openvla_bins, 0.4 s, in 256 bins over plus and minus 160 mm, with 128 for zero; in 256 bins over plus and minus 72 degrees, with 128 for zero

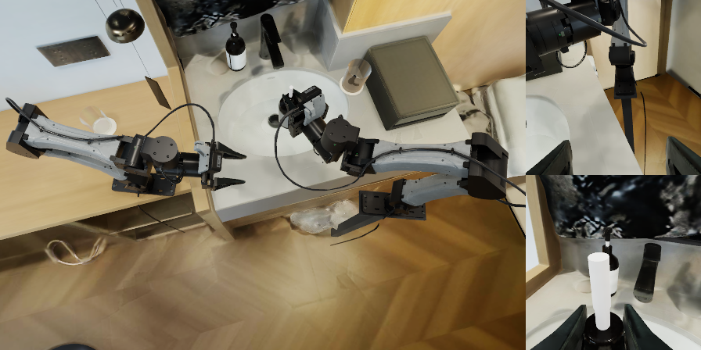R 69 -198 776, -54 -80 26, 84 -53 11, 25. L -55 -15 746, 98 7 17, -3 97 -22, 60. Camera 980, 2 -30 -95

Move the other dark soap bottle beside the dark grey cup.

115 196 112 126 114 100 0 128 128 128 128 128 128 156
